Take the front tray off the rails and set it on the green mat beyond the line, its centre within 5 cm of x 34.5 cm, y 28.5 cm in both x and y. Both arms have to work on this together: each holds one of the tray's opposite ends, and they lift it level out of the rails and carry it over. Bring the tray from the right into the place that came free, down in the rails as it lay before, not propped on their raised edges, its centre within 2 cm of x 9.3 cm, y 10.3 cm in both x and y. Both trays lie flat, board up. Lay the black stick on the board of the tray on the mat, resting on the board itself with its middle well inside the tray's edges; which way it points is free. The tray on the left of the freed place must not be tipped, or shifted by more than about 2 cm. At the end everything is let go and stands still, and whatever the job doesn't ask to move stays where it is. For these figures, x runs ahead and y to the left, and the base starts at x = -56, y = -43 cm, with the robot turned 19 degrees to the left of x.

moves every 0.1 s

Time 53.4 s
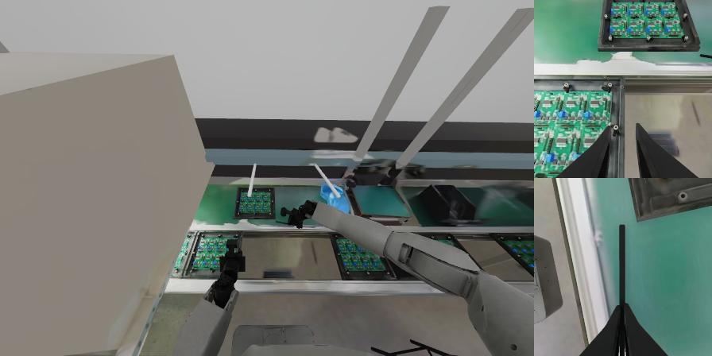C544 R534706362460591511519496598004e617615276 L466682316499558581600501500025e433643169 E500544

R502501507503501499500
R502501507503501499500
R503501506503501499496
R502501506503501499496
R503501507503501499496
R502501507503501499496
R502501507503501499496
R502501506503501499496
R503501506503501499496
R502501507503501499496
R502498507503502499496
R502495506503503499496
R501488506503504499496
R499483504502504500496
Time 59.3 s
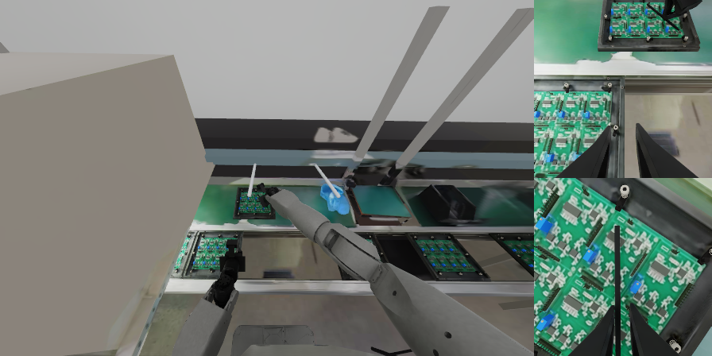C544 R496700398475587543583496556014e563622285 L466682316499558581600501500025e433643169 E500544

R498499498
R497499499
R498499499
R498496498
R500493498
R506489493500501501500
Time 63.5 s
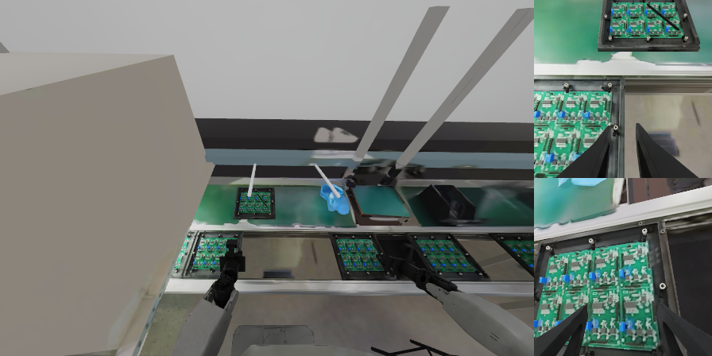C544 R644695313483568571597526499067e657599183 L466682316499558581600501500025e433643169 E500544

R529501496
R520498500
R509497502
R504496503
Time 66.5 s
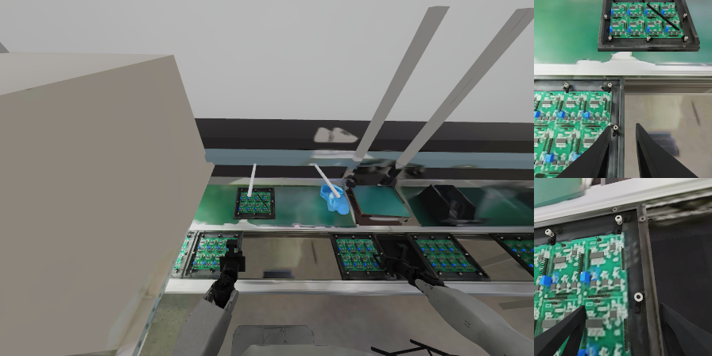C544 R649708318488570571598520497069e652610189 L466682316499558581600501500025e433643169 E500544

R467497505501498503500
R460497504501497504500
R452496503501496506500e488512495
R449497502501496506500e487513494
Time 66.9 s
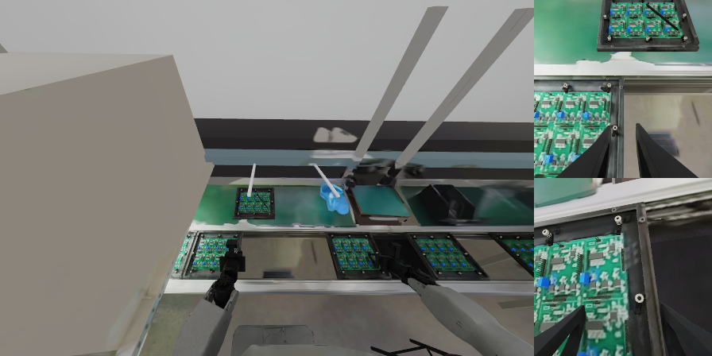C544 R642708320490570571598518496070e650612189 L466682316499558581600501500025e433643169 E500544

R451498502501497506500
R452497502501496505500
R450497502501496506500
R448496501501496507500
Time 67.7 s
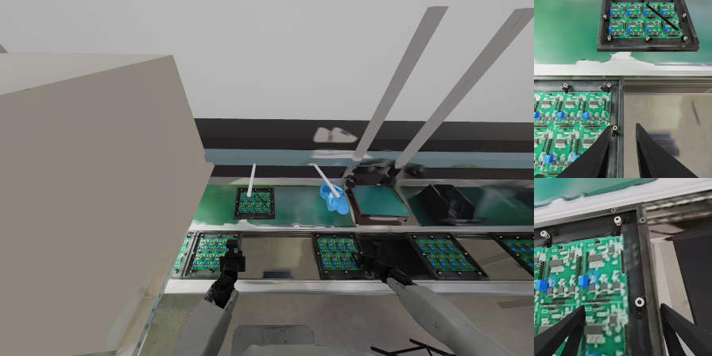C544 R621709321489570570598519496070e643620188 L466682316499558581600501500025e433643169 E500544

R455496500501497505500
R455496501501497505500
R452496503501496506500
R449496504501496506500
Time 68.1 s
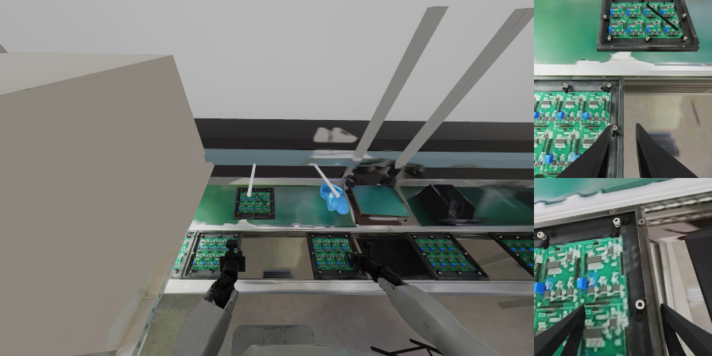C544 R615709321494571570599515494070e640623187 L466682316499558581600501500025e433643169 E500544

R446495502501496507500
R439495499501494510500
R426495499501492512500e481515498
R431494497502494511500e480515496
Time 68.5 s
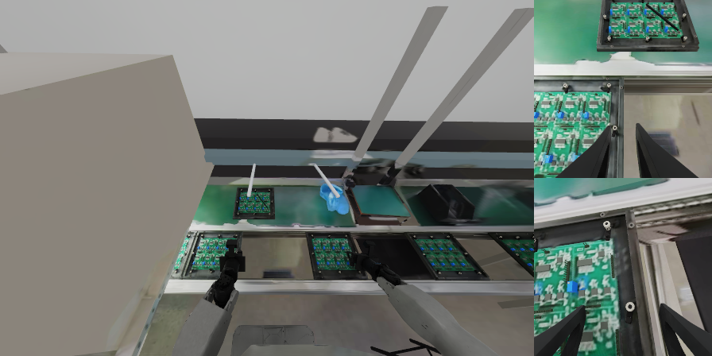C544 R617709322498571570599512491069e639624187 L466682316499558581600501500025e433643169 E500544

R500500500500500500500 B500500500
R500500500500500500500
R502498500
R501498499
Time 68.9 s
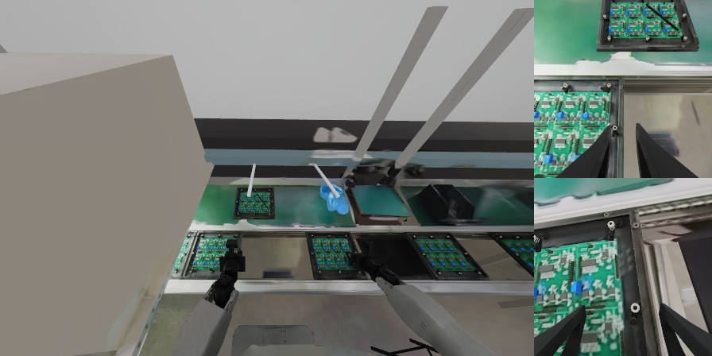C544 R616709322497571571599512492069e638624187 L466682316499558581600501500025e433643169 E500544

R501498500
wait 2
R502495499
R503491499
R507483498
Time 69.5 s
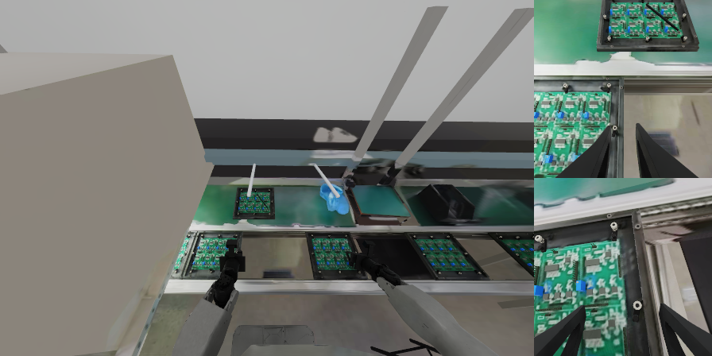C544 R616707321496571571599513492069e639623186 L466682316499558581600501500025e433643169 E500544

R510476497
R511473488
R510476478
R505488478
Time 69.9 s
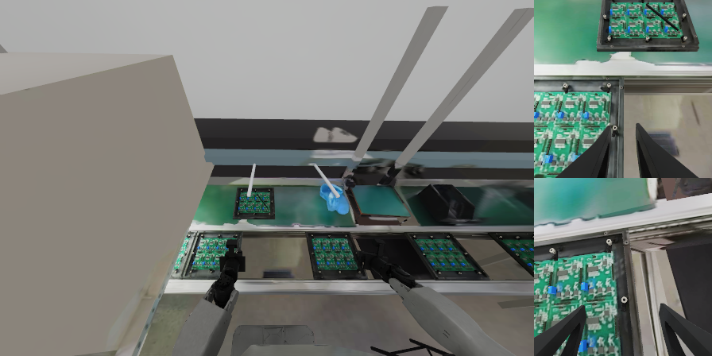C544 R620696318496570571599513492069e644617182 L466682316499558581600501500025e433643169 E500544

R502497484
R500498491
R502496493
R503495495
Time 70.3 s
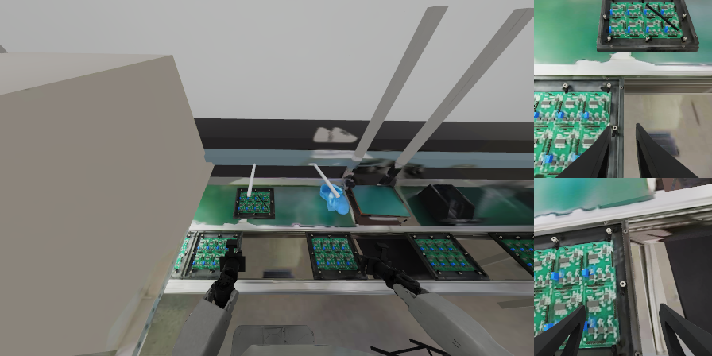C544 R620696313496571570599513493069e646614179 L466682316499558581600501500025e433643169 E500544

R502498497
R501498500
R501497501
R502497501
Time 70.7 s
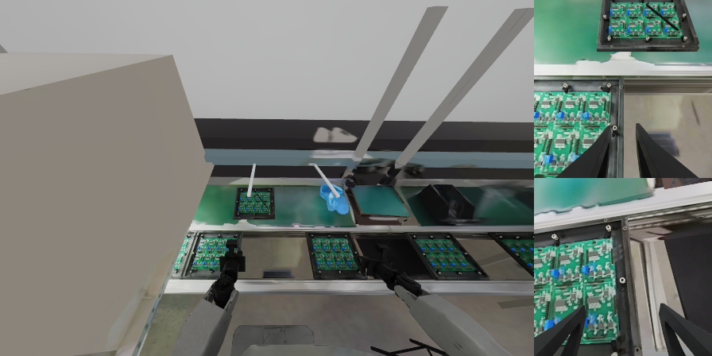C544 R620696313496571570599513493069e646613178 L466682316499558581600501500025e433643169 E500544

R502497501
R502498501
hold
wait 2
R498502503500499502500
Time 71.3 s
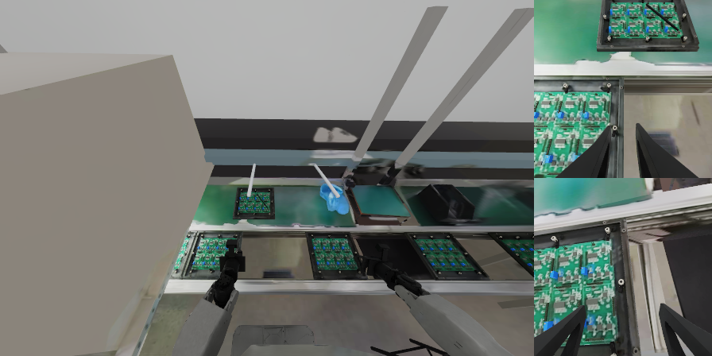C544 R620696313496571570599513492069e646613178 L466682316499558581600501500025e433643169 E500544

R497505507501498504500
R495511513501496507500
R494516517502495508500
R496519516501496506500
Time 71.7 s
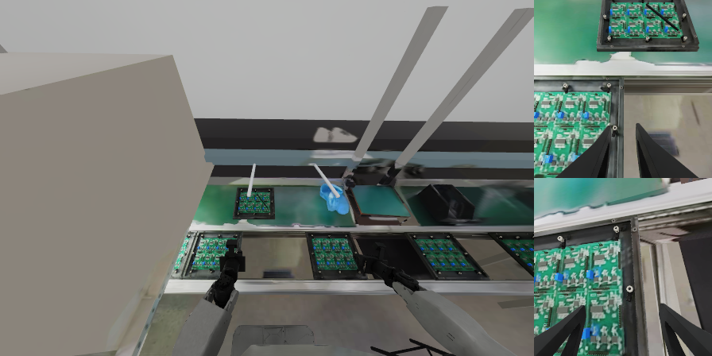C544 R618701317486569571598522498069e645616182 L466682316499558581600501500025e433643169 E500544

R499519513501498503500
R495516509
R491513506
R485506505
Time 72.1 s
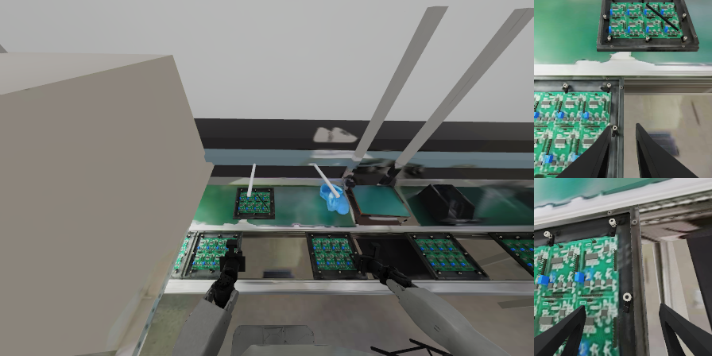C544 R617707319484569570597523499069e643620186 L466682316499558581600501500025e433643169 E500544

R482501506
R480499506
R479499504
R472498504
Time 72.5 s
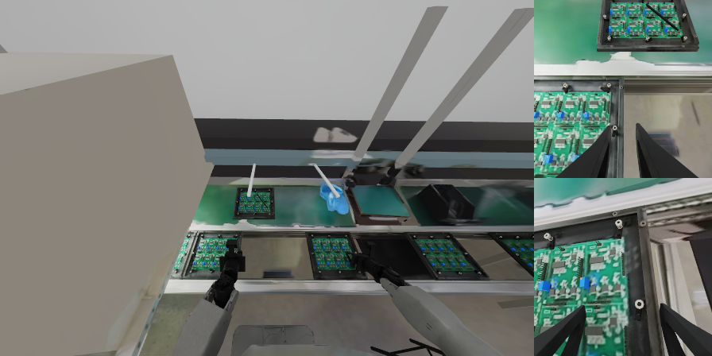C544 R615708321489569571598519497069e640623186 L466682316499558581600501500025e433643169 E500544

R465497502501498504500
R456497500501497505500e483513497
R448496499501495507500e482514496
R441496498500495508500
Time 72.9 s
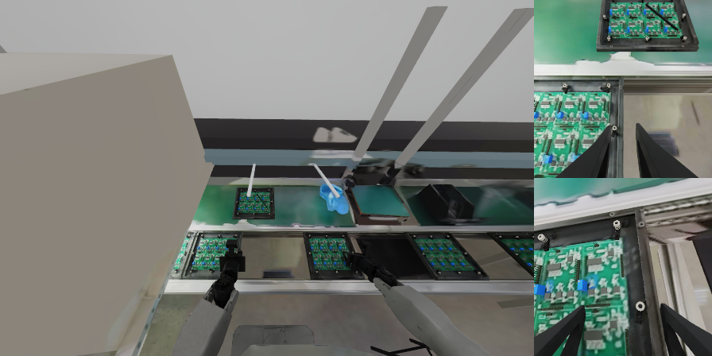C544 R609709321492570571598517495070e636626186 L466682316499558581600501500025e433643169 E500544

R443496497500495508500
R448496499501495506500
R453497501501496505500
R454496502500497505500
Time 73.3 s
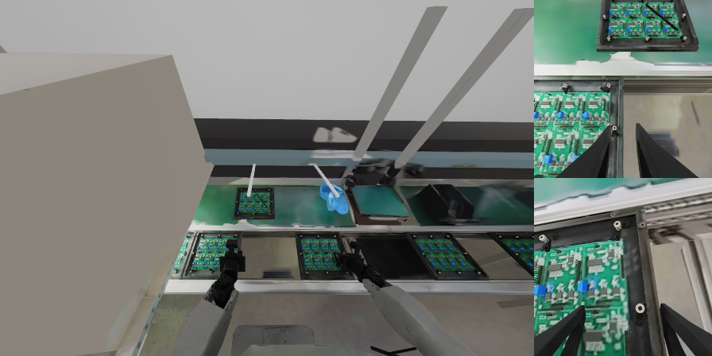C544 R598709321491569571598518495070e631630186 L466682316499558581600501500025e433643169 E500544

R450496502500496506500
R447496501500495507500
R450496502501496506500
R452496502501497505500e478514501
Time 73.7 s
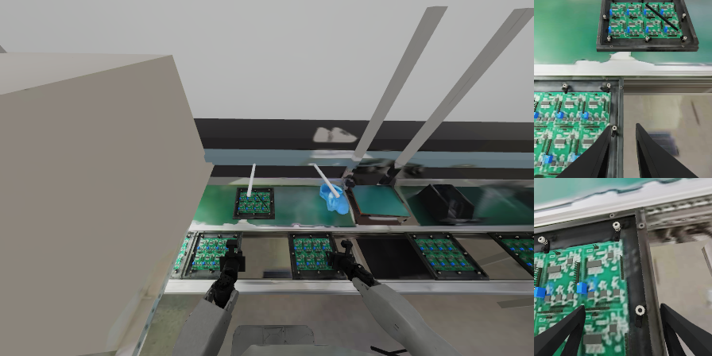C544 R588709322491569571598518495070e626634187 L466682316499558581600501500025e433643169 E500544

R451495501500496505500
R447495500500495507500
R442494498500494509500
R443495495500495508500
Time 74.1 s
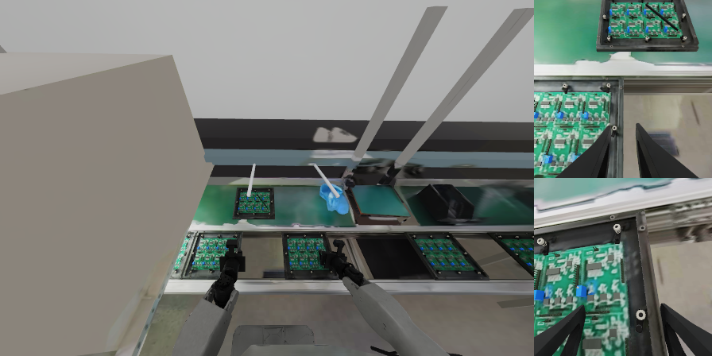C544 R578709323490570571598518496070e621638188 L466682316499558581600501500025e433643169 E500544

R446496497500496506500
R451496500500497505500
R452495501501496506500
R450495499501496506500
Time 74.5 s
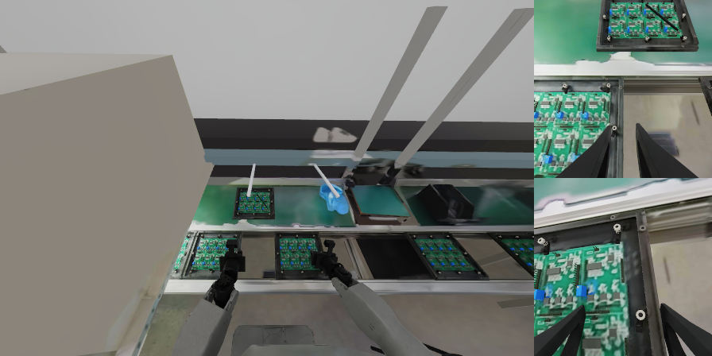C544 R567709323490569571598518496070e615641189 L466682316499558581600501500025e433643169 E500544

R451496499500496506500e474511501
R451495501500496506500
R449495501500496507500
R449495501500496506500
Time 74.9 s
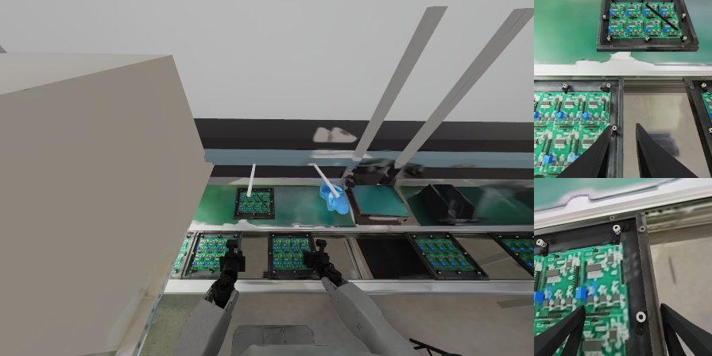C544 R558710324491569571598518495070e607645189 L466682316499558581600501500025e433643169 E500544

R449495500500496506500
R449495499500495506500
R449495498500495506500
R452495498500496505500
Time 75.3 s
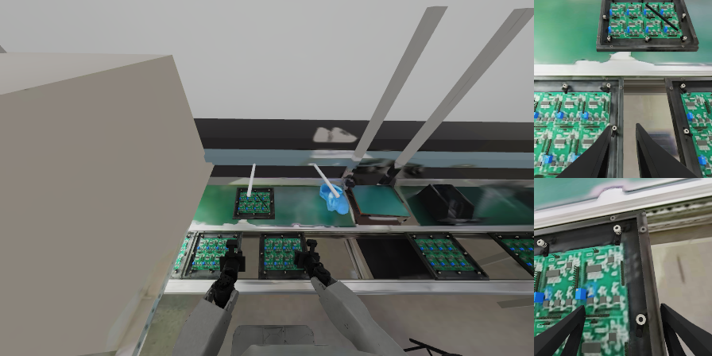C544 R547710324489569571598519496070e601647191 L466682316499558581600501500025e433643169 E500544

R454495500500497505500
R453495501500497505500
R452494501500496505500
R450494499500496506500
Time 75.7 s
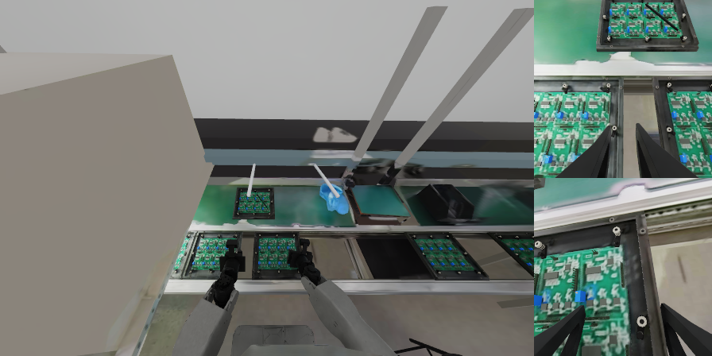C544 R540710325492570571598517494070e595650192 L466682316499558581600501500025e433643169 E500544

R446495499500495507500e471506503
R429494497500493509500e465508503
R431493497500494508500e464507504
R421495494499490512500e468506505
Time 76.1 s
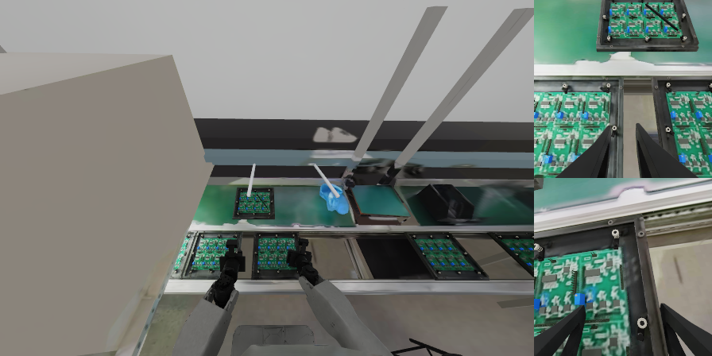C544 R539709325496569572599514492070e593650192 L466682316499558581600501500025e433643169 E500544

R428494496500492510500e468506505
R417496493499489514500e470506505
R427495494499491512500e473505505
R419496491498487516500e477504505
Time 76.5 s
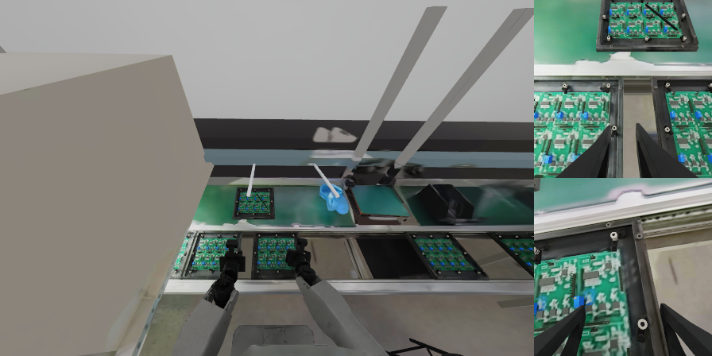C544 R540709325500569573599511489069e590651192 L466682316499558581600501501025e433643169 E500544

R426495493499489514500e476504505
R407497491498486517500e471506506
R420495493498489514500e473505506
R431495494498489514500
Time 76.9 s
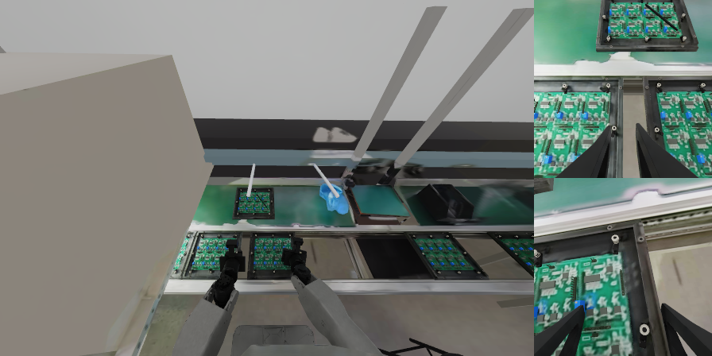C544 R532709326496568573599514492071e586652193 L466682316499558581600501500025e433643169 E500544

R441497492498490512500
R454498493498493509500
R468496496499496506500
R473497498499497504500
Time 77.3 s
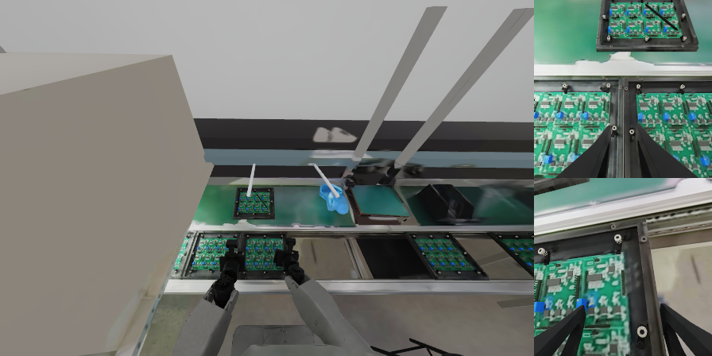C544 R523709325490569572598519495070e583652194 L466682316499558581600501500025e433643169 E500544

R471498497499496505500
R472496497500495505500
R472496496500495506500
R472495496500495506500
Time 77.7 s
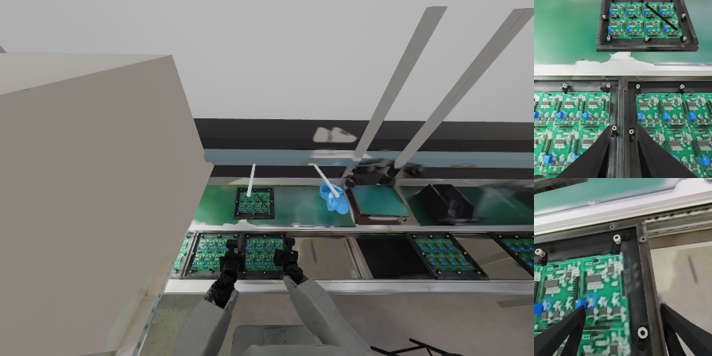C544 R523709326492569572598518495070e582653195 L466682316499558581600501500025e433643169 E500544

R472496496499495506500
R500500500500500500500
hold
R497499500
R496499500
R496499500
R496499500
R496499500
R496499500
R496499499
R496499499
R497499499
R497499500
R501497499
R505496498
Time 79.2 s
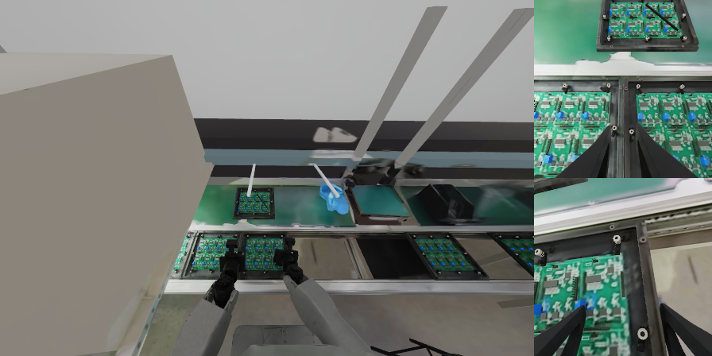C544 R523709326491569572598518495069e582653194 L466682316499558581600501500025e433643169 E500544

R511489497
R517481496
R521470495
R523466493
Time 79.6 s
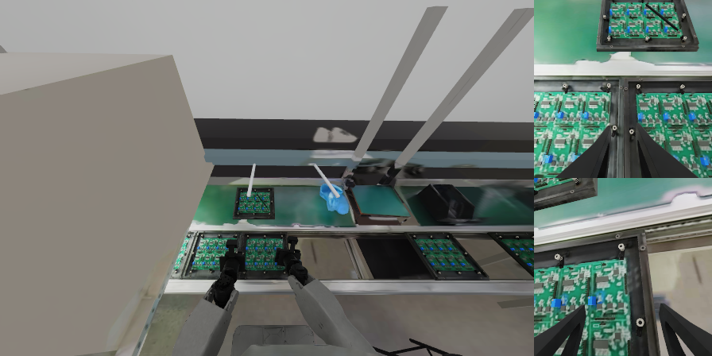C544 R524701324487569572598521497069e585652191 L466682316499558581600501500025e433643169 E500544

R531463493500502497500
R535463491500501497500
R533468492500501497500e512493483
R530474493500502497500e507494484
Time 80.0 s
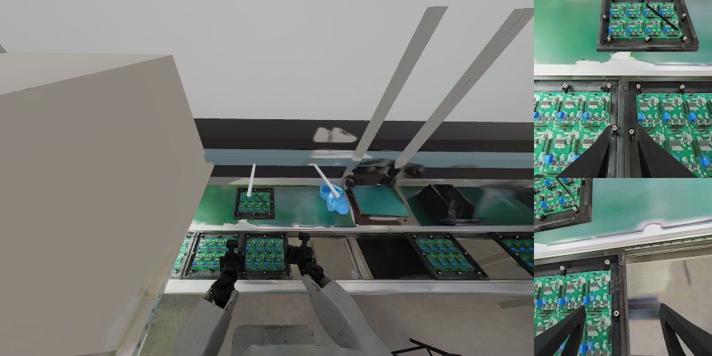C544 R536686322489568572598520496069e591649187 L466682316499558581600501500025e433643169 E500544

R519486495
R508495495
R507499498
R507500499
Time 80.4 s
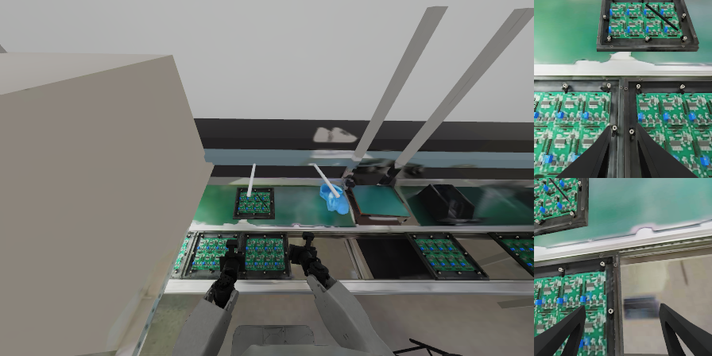C544 R537684321489568572598521496069e591649184 L466682316499558581600501500025e433643169 E500544

R507500500
R507500500
R505500500
R503499500
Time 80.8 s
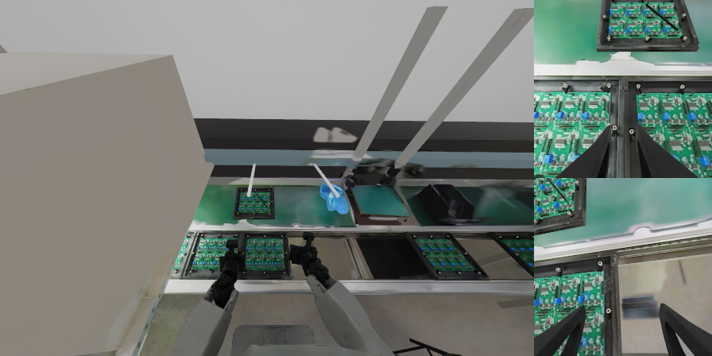C544 R538684321490569572598520495069e591649184 L466682316499558581600501500025e433643169 E500544

R502499500
hold
hold
hold
